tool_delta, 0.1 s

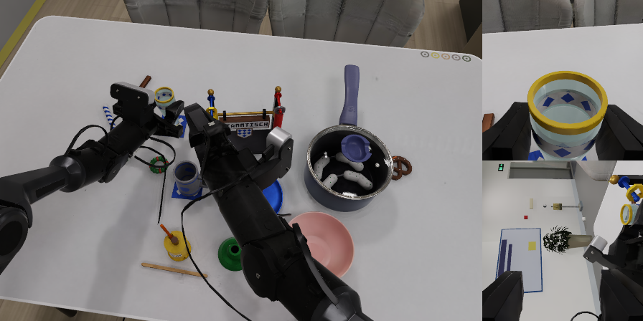R -61 426 294, -46 11 88, 5 99 -10, 50. L -162 613 494, 39 34 86, 91 -1 -41, 42. Camera 698, 0 87 50, 100 0 0

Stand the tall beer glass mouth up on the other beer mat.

R500500500 L491501504499500500458
